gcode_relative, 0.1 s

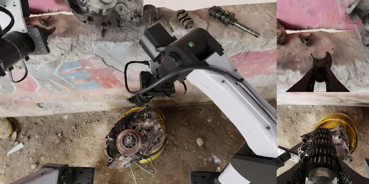R 273 -13 257, 4 33 -94, 13 -94 -32, 43. L 392 300 403, 89 4 -46, 4 -100 0, 17. Camera 57 3 705, 44 3 -90, 3 -100 -2

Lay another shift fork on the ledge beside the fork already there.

T1 G91 G1 X0.0 Y0.0 Z0.0 A0.0 B0.0 C0.0 S0.0
T2 G91 G1 X0.5 Y-0.1 Z-1.4 A-0.1 B0.1 C0.0 S14.4
